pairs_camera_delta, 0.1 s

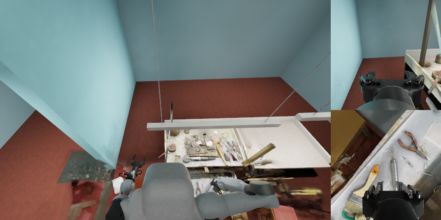R 470 766 1242, 3 59 80, -66 -60 46, 40. L -230 417 1157, 15 -55 83, 99 8 -12, 89. Camera 1300, -3 -66 -75

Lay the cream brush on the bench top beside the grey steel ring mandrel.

R: position x=+22 y=+14 z=-12 rotation rx=-0.2 ry=+5.9 rz=+8.6 grip=+1
